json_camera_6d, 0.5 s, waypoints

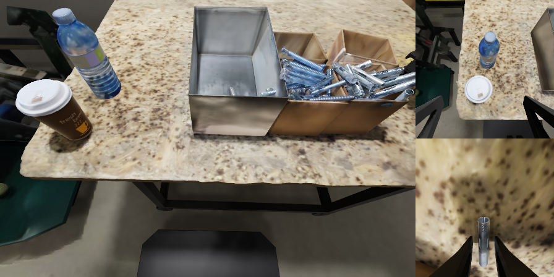R 518 -125 490, -1 52 86, 43 78 -46, 27. L -276 -135 176, -1 -16 99, 100 2 1, 99. Base. Camera 358, 2 -52 -85
{"right": {"position": [0.518, -0.125, 0.490], "rotation": [0.904, -0.359, 0.232, 0.427, 0.776, -0.463], "gripper": 0.027}, "left": {"position": [-0.276, -0.135, 0.176], "rotation": [0.022, -0.987, -0.162, 1.000, 0.021, 0.009], "gripper": 0.099}, "base": [0.000, 0.000, 0.000]}

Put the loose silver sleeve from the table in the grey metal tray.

{"right": {"position": [0.516, -0.127, 0.490], "rotation": [0.901, -0.363, 0.238, 0.434, 0.778, -0.454], "gripper": 0.000}, "left": {"position": [-0.276, -0.135, 0.176], "rotation": [0.022, -0.987, -0.162, 1.000, 0.021, 0.009], "gripper": 0.099}, "base": [0.000, 0.000, 0.000]}
